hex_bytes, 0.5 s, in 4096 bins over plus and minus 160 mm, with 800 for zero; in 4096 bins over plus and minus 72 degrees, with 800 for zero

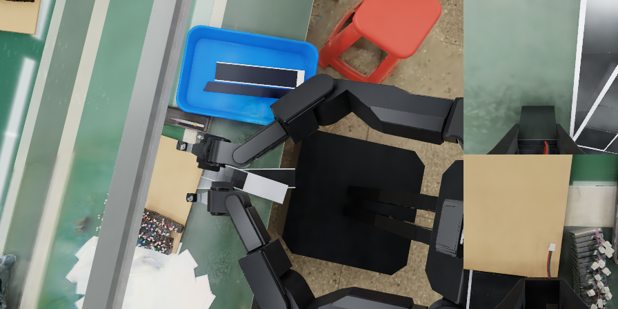R -91 1060 65, -35 94 6, 20 1 98, 23. L -25 1104 -75, 10 100 0, 3 0 100, 23. Camera 1133, 0 100 6, 100 0 0

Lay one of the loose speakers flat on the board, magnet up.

A1277EA7B82C82B797CFA800800800800800800CDF
